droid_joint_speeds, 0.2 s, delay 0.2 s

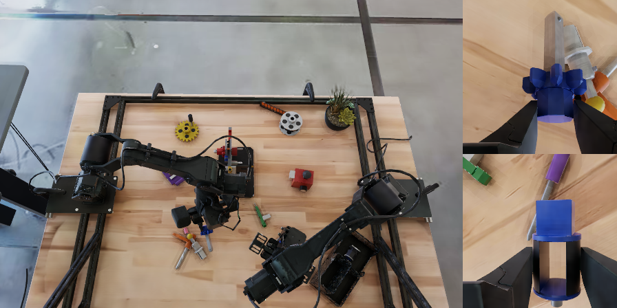R joints 34 127 102 -76 15 156, -181 -115 68, 30 -1 -95, -48 -86 -14, 27. L joints -3 116 84 -59 30 61, -107 96 71, -50 6 -87, -37 89 27, 20. Camera -300 14 1030, 41 1 -91, 1 -100 0

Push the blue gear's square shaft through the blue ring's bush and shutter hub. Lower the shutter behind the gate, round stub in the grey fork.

[0.00, 0.00, 0.00, 0.00, 0.00, 0.00, 1.00, 0.00, -0.74, -0.84, 0.88, -0.86, -0.38, 1.00]
